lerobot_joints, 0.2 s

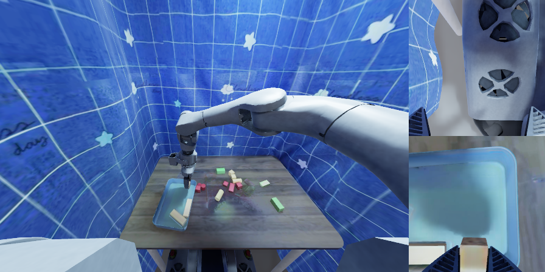R joints 24 8 -112 -66 80 -65 22, 318 127 82, 1 8 -100, 99 -15 0, 31. L joints 117 0 0 -106 -1 55 1, -89 241 -283, 7 2 -100, 1 -100 -2, 119. Base. Camera -121 23 648, 87 1 -49, 0 -100 -1
{"right_j1.pos": 24.2, "right_j2.pos": 8.2, "right_j3.pos": -112.0, "right_j4.pos": -66.0, "right_j5.pos": 79.9, "right_j6.pos": -64.5, "right_j7.pos": 22.3, "right_grip.pos": 26, "left_j1.pos": 117.0, "left_j2.pos": 0.5, "left_j3.pos": -0.4, "left_j4.pos": -105.9, "left_j5.pos": -0.7, "left_j6.pos": 54.8, "left_j7.pos": 1.2, "left_grip.pos": 99, "forward.pos": 0.0, "left.pos": 0.0, "turn_left.pos": 0.0}

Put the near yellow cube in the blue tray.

{"right_j1.pos": 23.0, "right_j2.pos": 8.7, "right_j3.pos": -112.7, "right_j4.pos": -65.0, "right_j5.pos": 79.4, "right_j6.pos": -63.7, "right_j7.pos": 22.3, "right_grip.pos": 16, "left_j1.pos": 117.0, "left_j2.pos": 0.5, "left_j3.pos": -0.4, "left_j4.pos": -105.9, "left_j5.pos": -0.7, "left_j6.pos": 54.8, "left_j7.pos": 1.2, "left_grip.pos": 99, "forward.pos": -0.1, "left.pos": 0.0, "turn_left.pos": 0.0}
